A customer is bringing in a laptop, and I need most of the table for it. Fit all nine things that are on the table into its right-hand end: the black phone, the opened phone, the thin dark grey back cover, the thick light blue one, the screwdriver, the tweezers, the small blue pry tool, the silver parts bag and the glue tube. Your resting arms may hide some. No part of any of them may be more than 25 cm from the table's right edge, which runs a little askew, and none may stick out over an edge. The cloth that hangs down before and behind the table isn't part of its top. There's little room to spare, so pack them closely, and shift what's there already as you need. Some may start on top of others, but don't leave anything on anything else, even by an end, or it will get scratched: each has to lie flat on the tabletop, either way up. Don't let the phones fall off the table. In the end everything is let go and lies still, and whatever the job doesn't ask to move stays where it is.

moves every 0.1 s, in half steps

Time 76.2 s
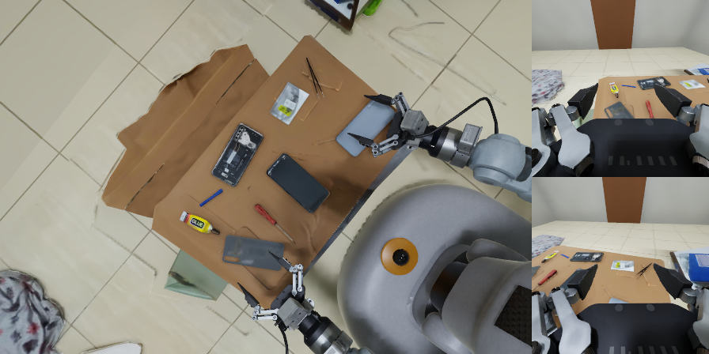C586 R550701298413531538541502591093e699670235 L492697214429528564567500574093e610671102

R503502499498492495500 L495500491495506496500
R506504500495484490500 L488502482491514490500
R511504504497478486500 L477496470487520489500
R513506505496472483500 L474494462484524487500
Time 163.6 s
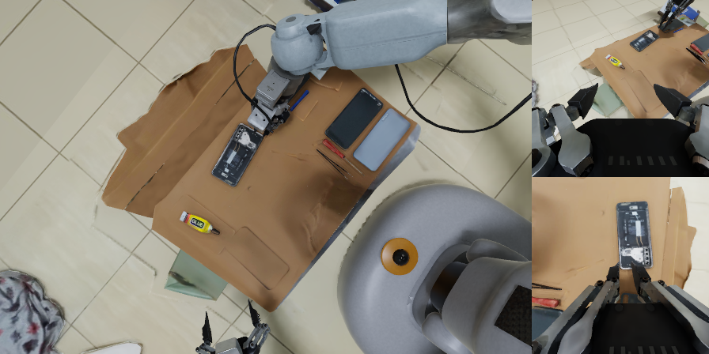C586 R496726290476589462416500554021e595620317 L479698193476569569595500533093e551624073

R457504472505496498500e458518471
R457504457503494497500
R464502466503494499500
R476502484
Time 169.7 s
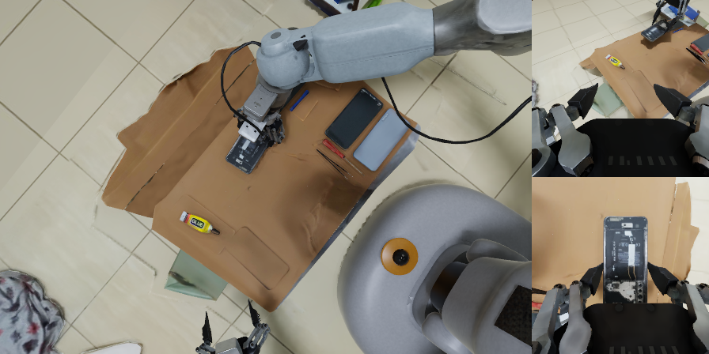C586 R495726287480592466415500553074e592622315 L479698193476569569595500533093e551624073

R540494520
R538496523500504500490
R547492527e559500530
R561494541499506502490e573502533
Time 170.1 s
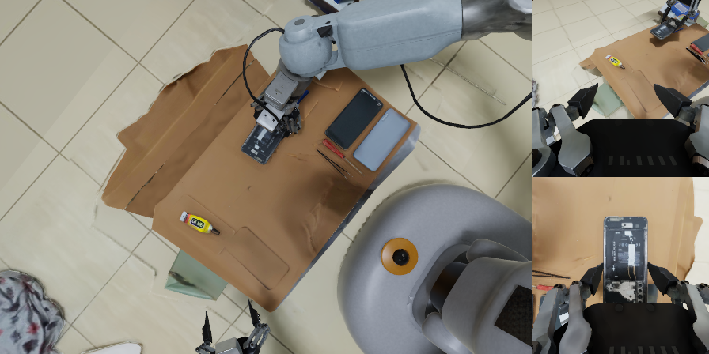C586 R505726294479592467416500555074e602621320 L479698193476569569595500533093e551624073

R540496524
R540498520500504500490
R550496526
R563496542502506501490
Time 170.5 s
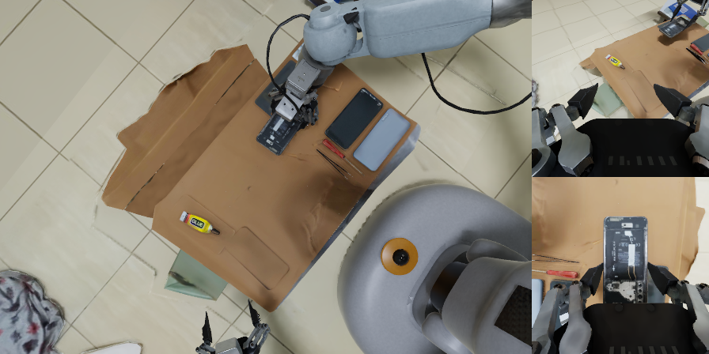C586 R515726299478592467418501558074e613620325 L479698193476569569595500533093e551624073

R540498529
R539498522499504502490
R547498529
R562502544500506500490
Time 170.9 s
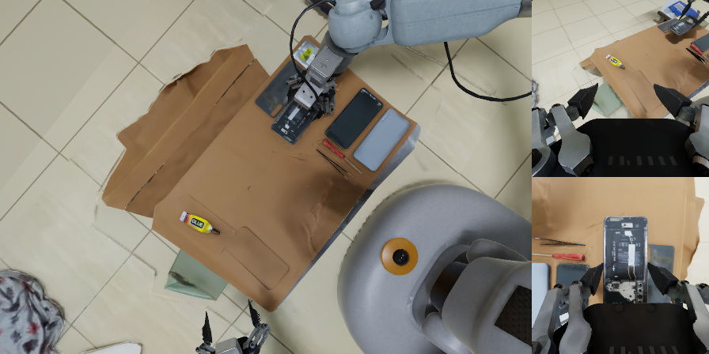C586 R524726306476592468420500560074e624618327 L479698193476569569595500533093e551624073

R541502527e545504507
R541504522500504500490e543508504
R548504525
R558510538500506500490
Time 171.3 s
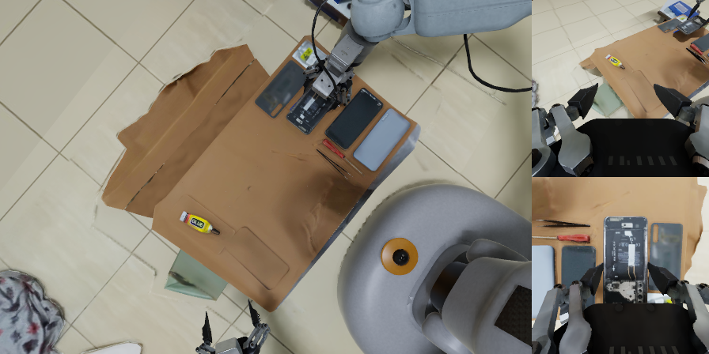C586 R533726311475592469422500562074e632619328 L479698193476569569595500533093e551624073

R541508527
R528516515
R522522511502502501490
R523526513
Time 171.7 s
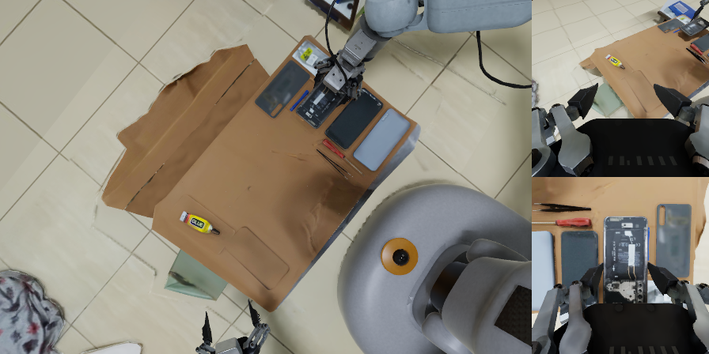C586 R539729315475592470423500564074e638619328 L479698193476569569595500533093e551624073

R519522512
R510514508
R504512506
R500514504
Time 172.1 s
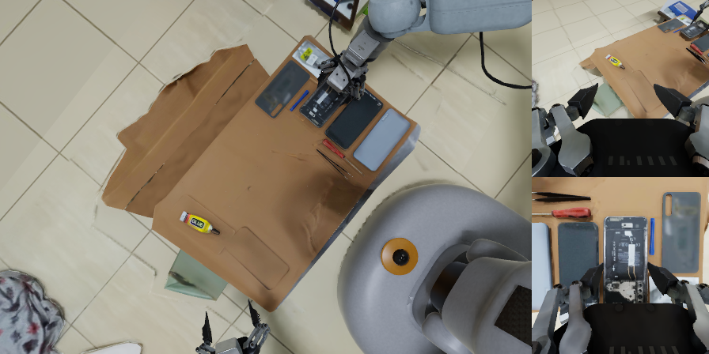C586 R542733317475592470424500565074e639620328 L479698193476569569595500533093e551624073

R499516502
R497516501
R498516499
R500512500
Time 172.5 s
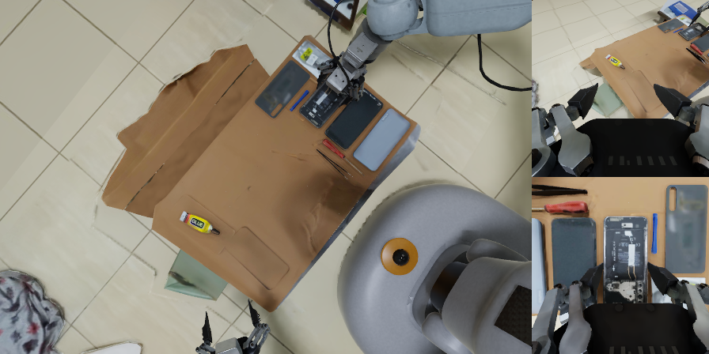C586 R542736317475592470424500565074e638621328 L479698193476569569595500533093e551624073

R500506500
hold
hold
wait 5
R500500500500500500514 L492504516498492499460
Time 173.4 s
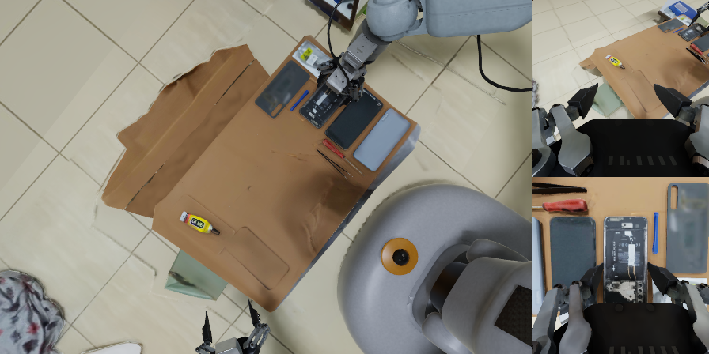C586 R542736317475592470424500565075e638621328 L478699193475569568594500534089e549622074

R500500500500500500510 L484508530496482499460
R500500500500500500508 L481518548493478497467
L478526556491474496485e345354577
L485520537494482500495
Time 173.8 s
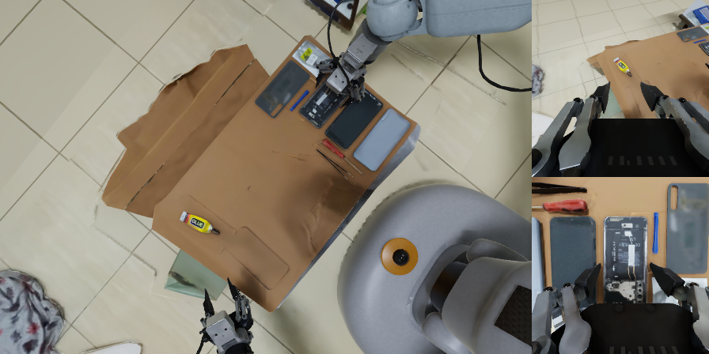C586 R542736317475592470424500565083e638621328 L473701203465571561587500550053e529606083

R501476503 L488530530490484498500
R503454508 L482542540492474493500
R503458510 L484526541494482498500
R515460523 L487528534494484498500
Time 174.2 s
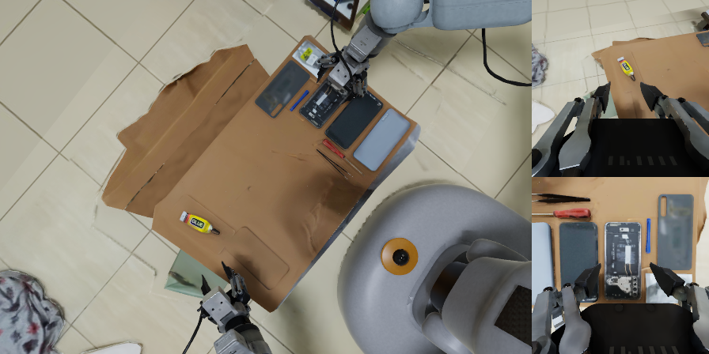C586 R543730318475592470424500565083e641618328 L469707210458575552578500563052e511591103

R529456535 L479528537495480496500
R532448551 L477526547497480497500
R519466533 L485518526496488499500
R519468533 L485522526496488499500
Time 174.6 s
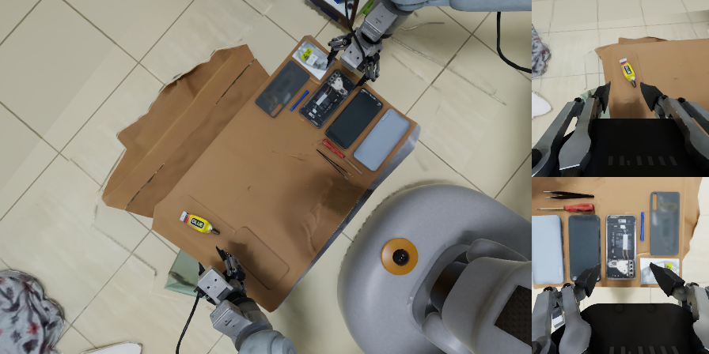C586 R548722325475592470424500565083e646615328 L466712217454577544570500572052e502591118

R530460540 L476530534497480497500
R532452555 L476532544497478497500
R520468538e523500496 L483520528498486499500
R513478527e519504497 L483522528499486497500
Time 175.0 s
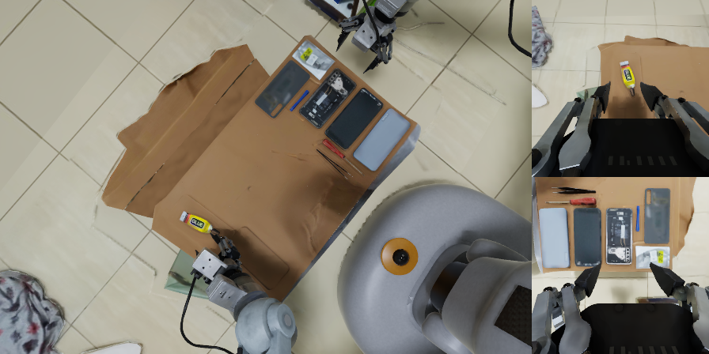C586 R552714333475592470424500564083e651613328 L463718223451579537560500580052e496595131

R516480519 L480530529498482495500
R517480524 L479526537499484497500
R514482520 L481522527498486499500
R508488514 L488516515498492499500
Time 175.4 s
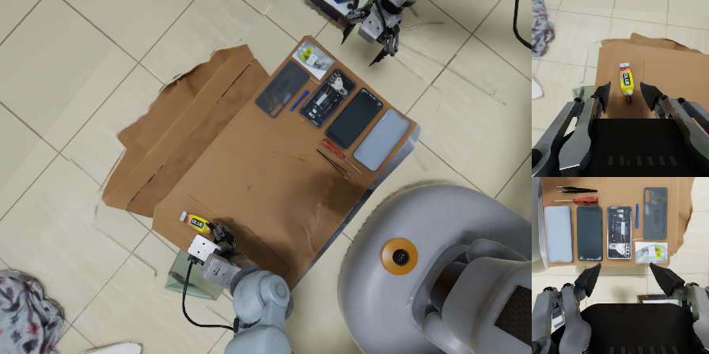C586 R555711336475592470424500565083e653612328 L460723229450581530551500586052e494599141

R505494509 L491512512498494499500
R503498503 L490514509498492499500
R504498501 L492512514500494500500
R504498501 L492510510500494500500
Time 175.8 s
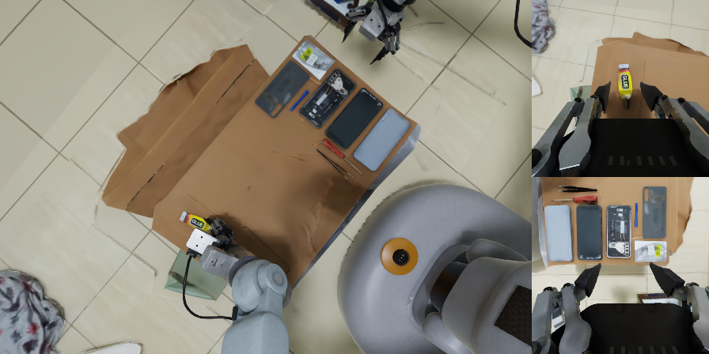C586 R555711337475592470424500565083e653612328 L458725231449581527547500588052e493601145

L493510508
L494510510501496498500
L494512510501494498500
L497506507
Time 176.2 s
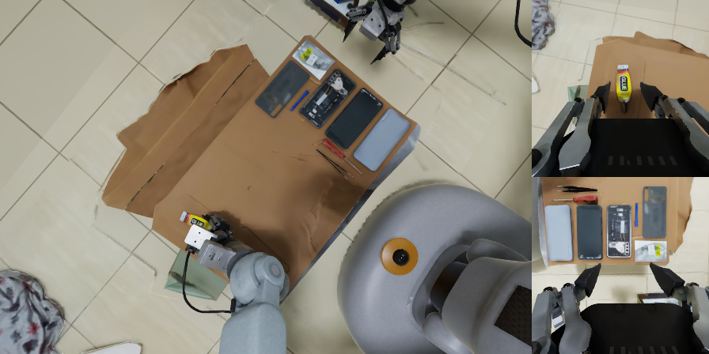C586 R555711337475592470424500565083e653612328 L457727233449582526545500589052e493603148

hold
hold
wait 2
L498514499500496500500
L499526497
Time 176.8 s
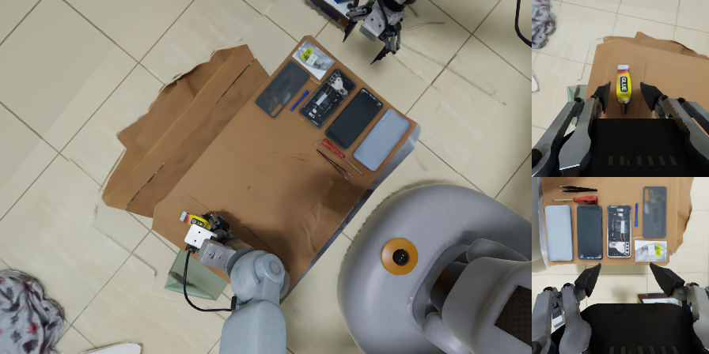C586 R555711337475592470424500565083e653612328 L457729233448582525543500590052e493604149

L501528496498496499500
L501520498
L499516502
L499514502
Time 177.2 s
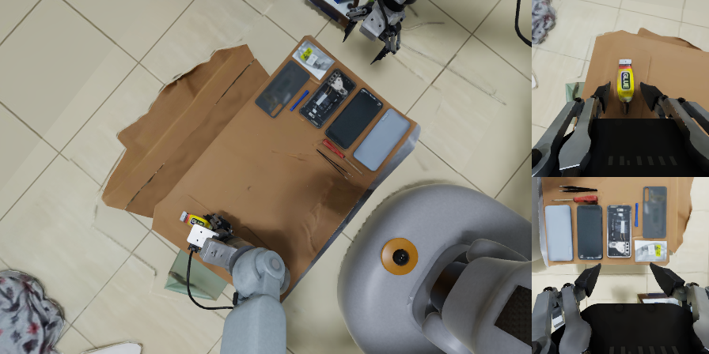C586 R555711337475592470424500565083e653612328 L457733232448582523541500591052e492607151

L501514503
L501514503
L499514502
L499508502
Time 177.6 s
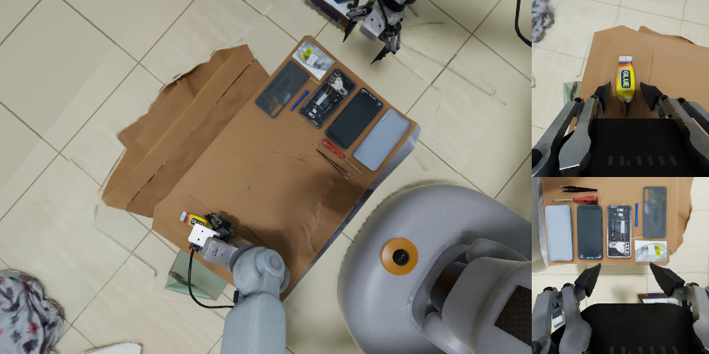C586 R555711337475592470424500565083e653612328 L457736232448582523541500591052e492609152

hold
hold
hold
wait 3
L500500500500498500467
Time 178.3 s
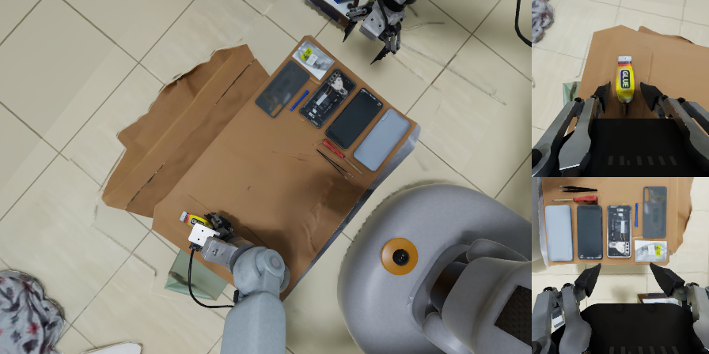C586 R555711337475592470424500565083e653612328 L457736233448582524542500591048e492609152

L500500500500498500467
L501500498500500500476
L500500500500500500488
L500500500500500500488
L501500498500500500488
L500488500
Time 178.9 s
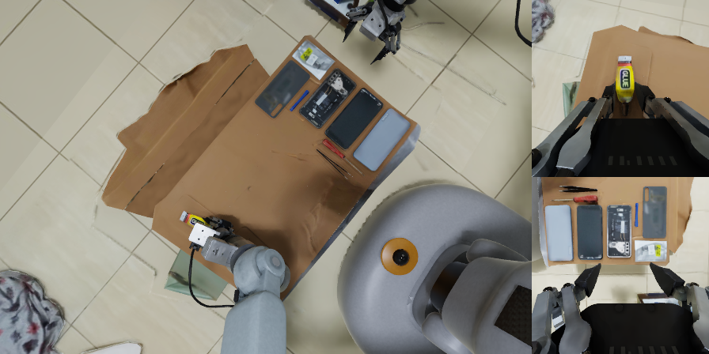C586 R555711337475592470424500565083e653612328 L457736233448582524542500591032e492608152

L500476500
L499454497
L499440497
L500458500
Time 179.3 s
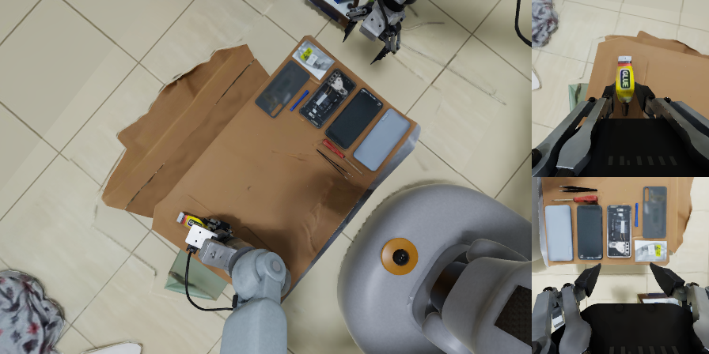C586 R555711337475592470424500565083e653612328 L457728233448582524542500591032e493604149

L501484503
L503500497
hold
hold
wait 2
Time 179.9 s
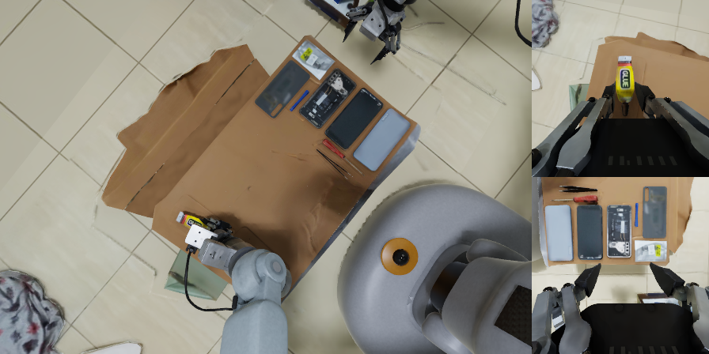C586 R555711337475592470424500565083e653612328 L457727232448582524542500591032e493603149

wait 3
L518496520
L537496538500504500490
L554496555503508499490
L555498552500508500490
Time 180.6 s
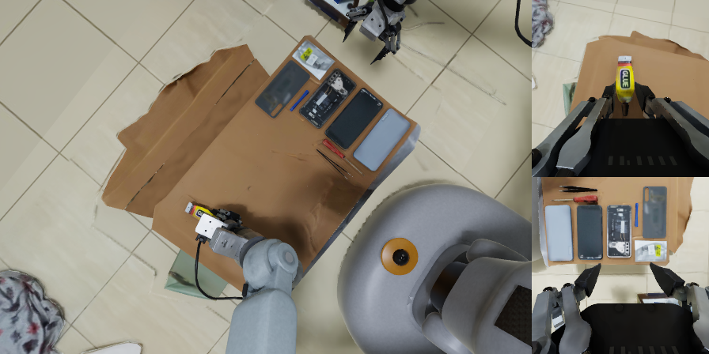C586 R555711337475592470424500565083e653612328 L464726239448582525544500590032e492603154

L556498554500508500490
L555496556502508501490
L554498553500506500490
L556498554501506498490
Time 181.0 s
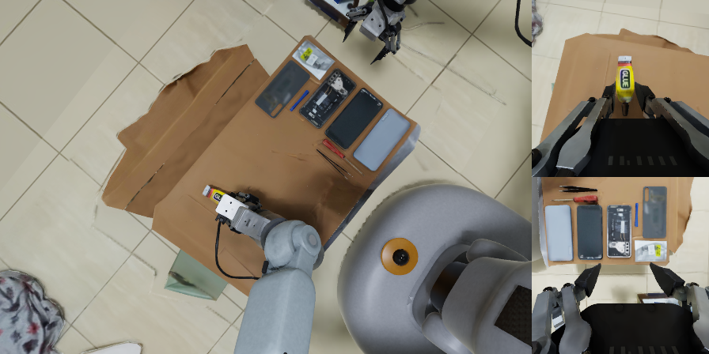C586 R555711337475592470424500565083e653612328 L475725250450582527548500588032e493605163

L534498535
L533500532500504500490
L543502543499506502490
L557498559502508501490e508520546
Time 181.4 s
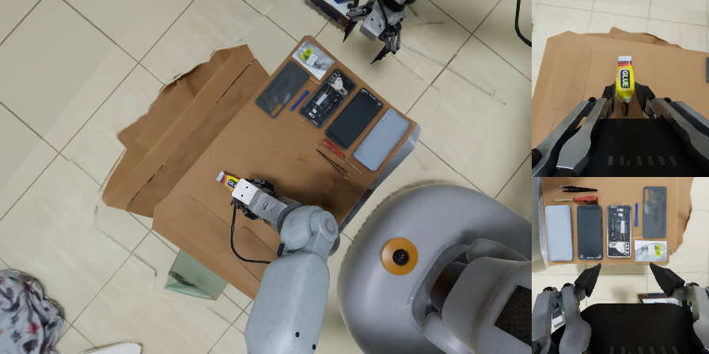C586 R555711337475592470424500565083e653612328 L484725258451582529551500586032e494606171

L530500533e504516523
L532500534500504500490
L541500544500504500490
L557498559503506499490
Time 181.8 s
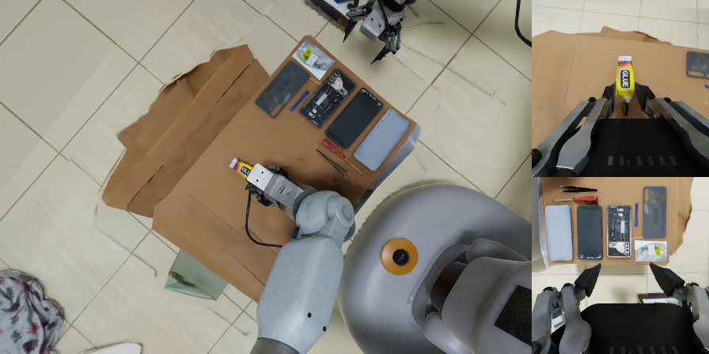C586 R555711337475592470424500565083e653612328 L490725265452582531554500584032e495608177

L530500533
L531502531500504500490
L540502541500506500490e512528530
L557502557500508500490e517534539
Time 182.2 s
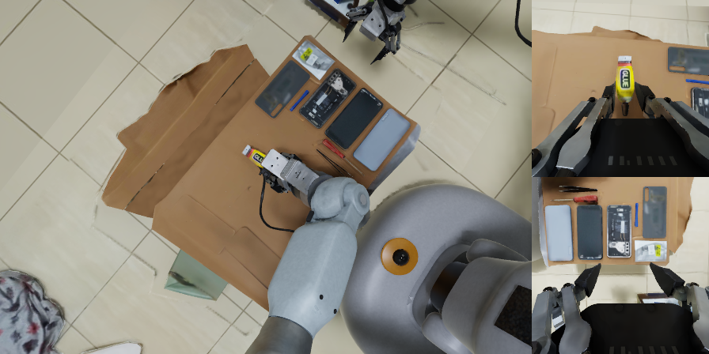C586 R555711337475592470424500565083e653612328 L499725274453582533557500582032e498612184

L532504534
L533502537502504501490
L539504543502504501490
L557504557503508499490
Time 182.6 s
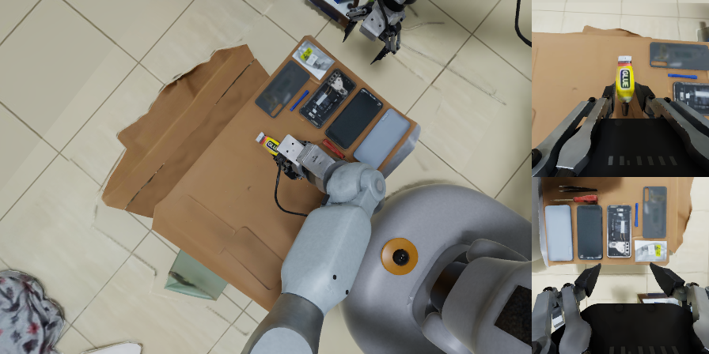C586 R555711337475592470424500565083e653612328 L508725282454582535560500580032e501615191

L532502534e513526522
L529506531500502500490e515530521
L538512541498504499490
L549510551500506500490
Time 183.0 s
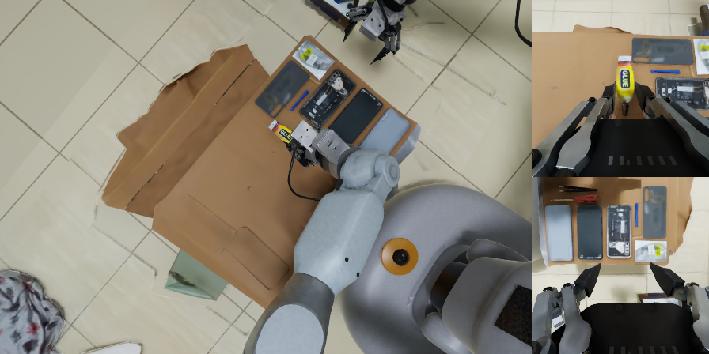C586 R555711337475592470424500565083e653612328 L516726290456582536563500578032e505620197

L530508533
L520518521500502500490
L514524518e513530510
L515524517e513532510
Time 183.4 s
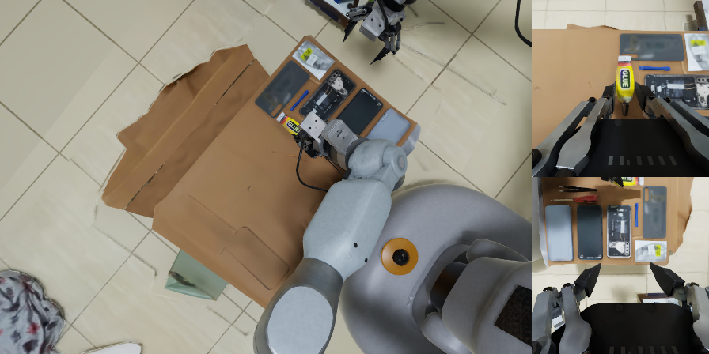C586 R555711337475592470424500565083e653612328 L519729294456582537564500577032e508623201

L513520511
L508512512
L504512506
L503514503
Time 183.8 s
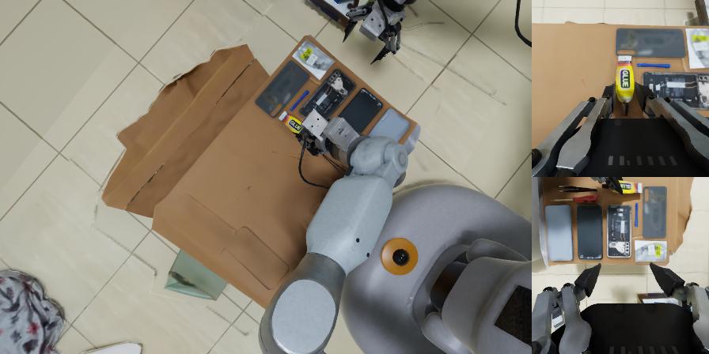C586 R555711337475592470424500565083e653612328 L521733296456582536563500577032e510627203

L501516503
L501516503
L501516503
L504512501
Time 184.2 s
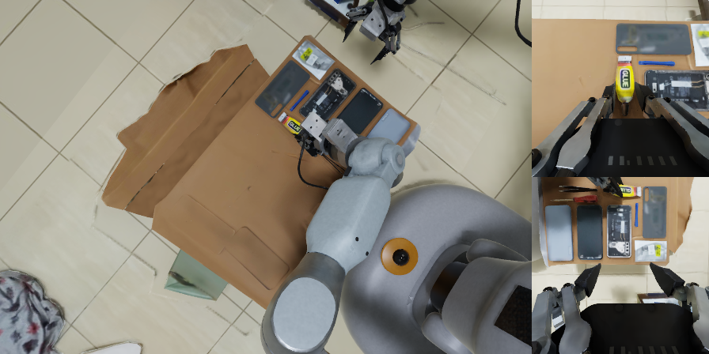C586 R555711337475592470424500565083e653612328 L521736295456582536563500577032e510629203

L504506501
L502500505
L502500505
L503500503
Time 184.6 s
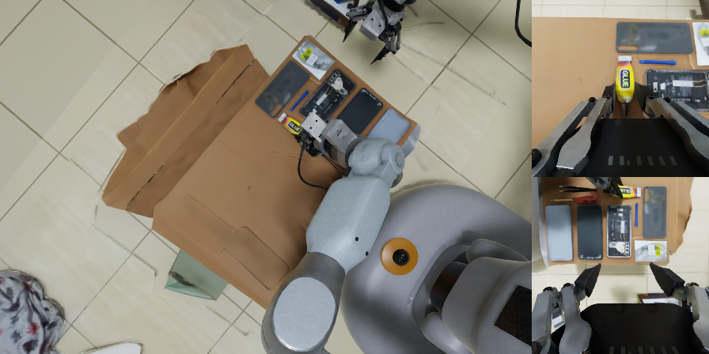C586 R555711337475592470424500565083e653612328 L521736295456582536563500577032e510629202

L503500503
L503500503
L503500503
L503500503
L503500503
L503500503
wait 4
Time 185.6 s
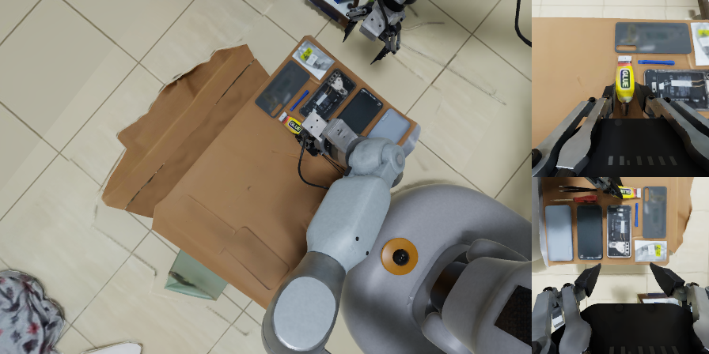C586 R555711337475592470424500565083e653612328 L521736296456582536564500577032e511629203

L502500501500502500518
L500500500500502500518
L499500497500500500515
L499500497500500500506
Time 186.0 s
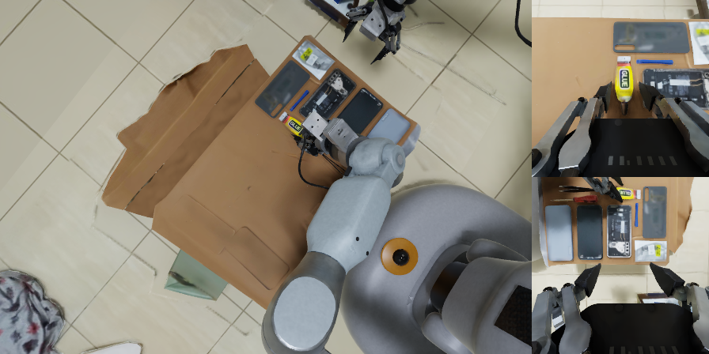C586 R555711337475592470424500565083e653612328 L522736296457582537564499577048e510629203

hold
L497500497
L497500497
L497500497
L493478495
L492454493
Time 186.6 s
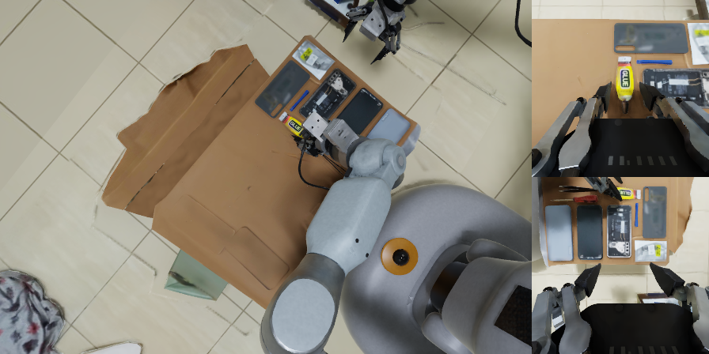C586 R555711337475592470424500565083e653612328 L521733296457582537564499577048e509627201

L477434470
L468432445
L457434428
L462436427
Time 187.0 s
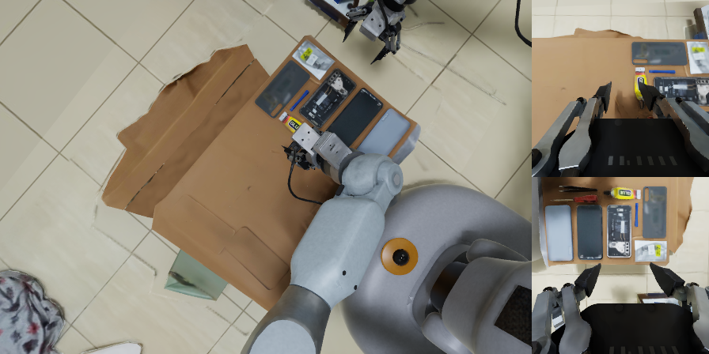C586 R555711337475592470424500565083e653612328 L513720285456582537564499577048e501617190

L460438426
L460440426
L460440426
L459440424
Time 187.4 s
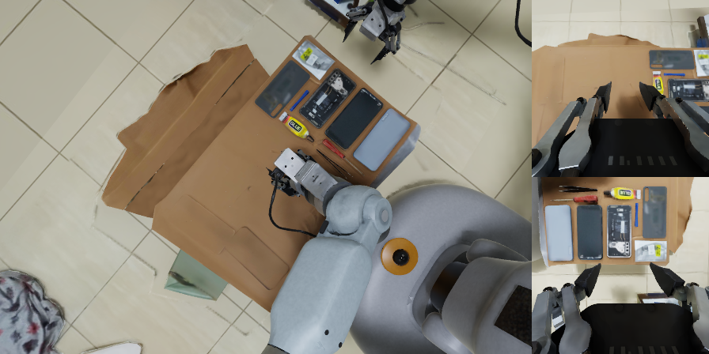C586 R555711337475592470424500565083e653612328 L504708270456582537564500577048e495607172

L460442426
L460444426
L468456438
L476466452
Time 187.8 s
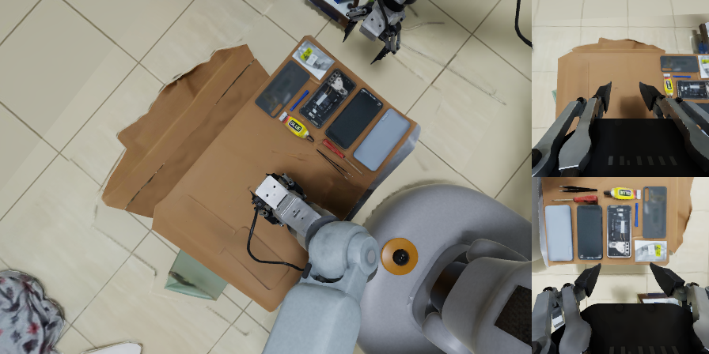C586 R555711337475592470424500565083e653612328 L496698258456582537564499577048e493599156

L491484475
L497496490
L503502497
L501502496
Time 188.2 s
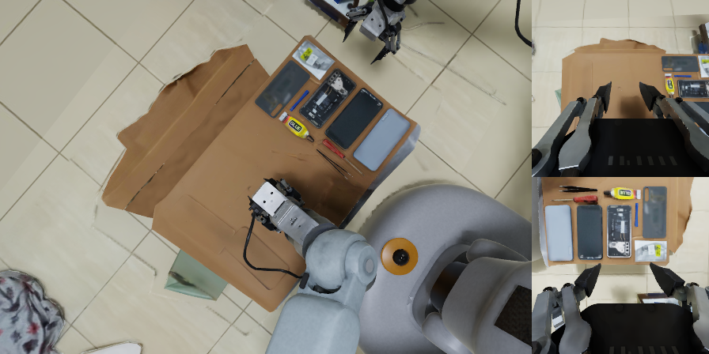C586 R555711337475592470424500565083e653612328 L495696255456582537564499577048e493598152

L501502496
hold
hold
hold
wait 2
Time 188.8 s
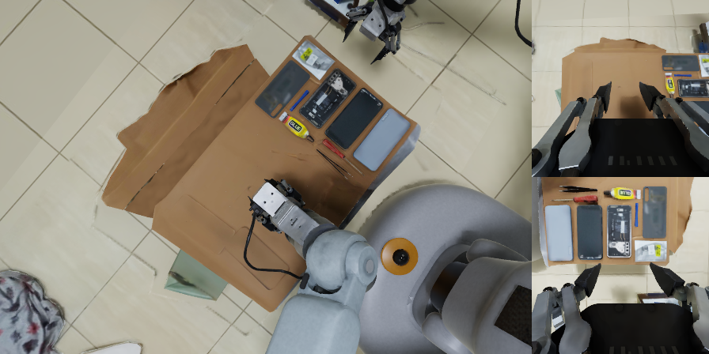C586 R555711337475592470424500565083e653612328 L495696255457582537564499577048e493598152

hold
hold
hold
hold
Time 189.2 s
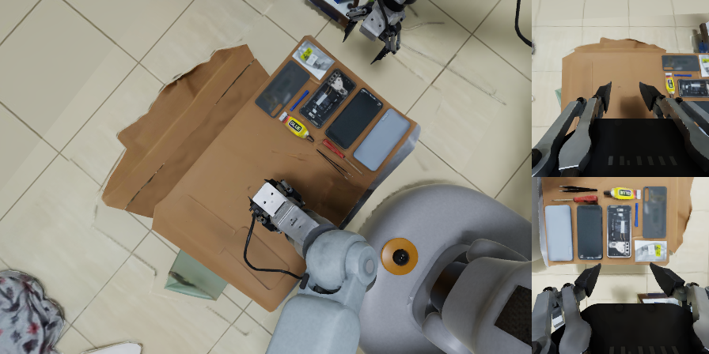C586 R555711337475592470424500565083e653612328 L495696255457582537564499577048e493598152

hold
hold
hold
hold
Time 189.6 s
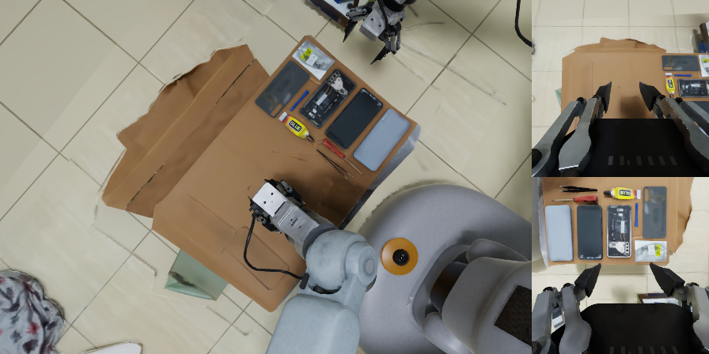C586 R555711337475592470424500565083e653612328 L495696255457582537564499577048e493598152

done
